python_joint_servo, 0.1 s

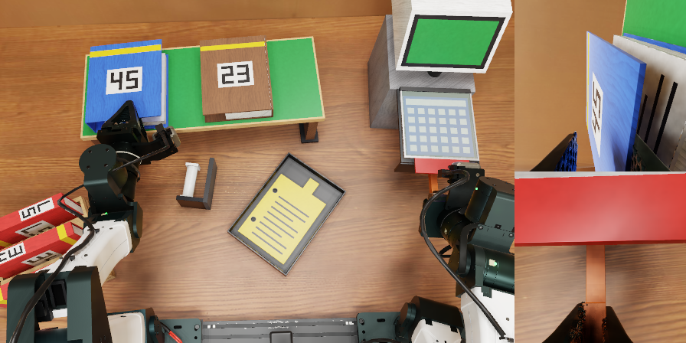R joints -16 43 32 -40 -7 -10, 225 -296 152, 63 -5 -77, -9 -100 0, 12. L joints 4 84 26 46 5 85, 408 267 189, 98 -1 -20, -20 -11 -97, 31. Camera 16 22 931, 34 1 -94, -3 -100 -2
right.servo_j([-0.287, 0.750, 0.554, -0.703, -0.130, -0.168])
right.gripper.move(0.012)
left.servo_j([0.076, 1.463, 0.450, 0.809, 0.087, 1.478])
left.gripper.move(0.031)

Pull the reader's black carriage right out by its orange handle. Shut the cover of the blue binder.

right.servo_j([-0.288, 0.748, 0.553, -0.702, -0.131, -0.168])
right.gripper.move(0.005)
left.servo_j([0.070, 1.455, 0.424, 0.816, 0.060, 1.482])
